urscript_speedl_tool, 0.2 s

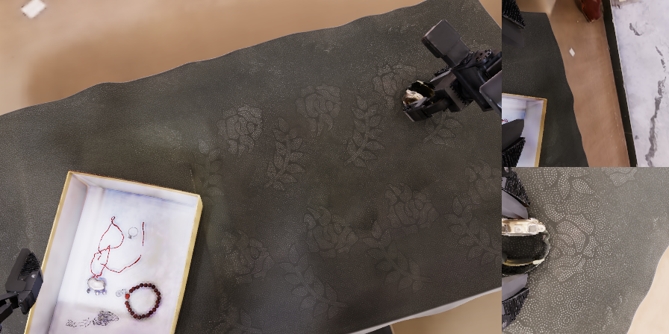R 345 1148 459, -27 93 25, 69 1 72, 65. L -368 868 116, -2 58 81, 100 4 0, 82. Camera 1165, 0 97 26, 100 0 0

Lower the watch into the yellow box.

speedl(in_tool([0.012, -0.002, -0.030, -0.02, 0.01, 0.01]), a=5) # right
rq_move(132) # right
speedl(in_tool([0.000, 0.000, 0.000, 0.00, 0.00, 0.00]), a=5) # left
rq_move(0) # left
